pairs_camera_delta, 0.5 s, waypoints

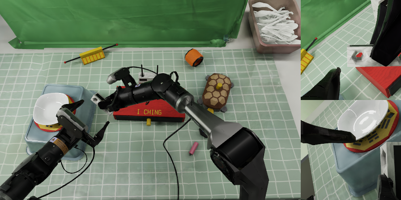R -150 9 733, -86 22 46, 34 -42 84, 26. L -179 44 698, 48 -58 66, 76 65 2, 99. Camera 848, -2 -45 -89

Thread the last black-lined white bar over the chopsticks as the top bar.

R: rotation rx=-0.1 ry=+0.0 rz=+0.0 grip=-26 | L: position x=+5 y=+3 z=-16 rotation rx=+1.8 ry=+0.5 rz=+1.1 grip=-4
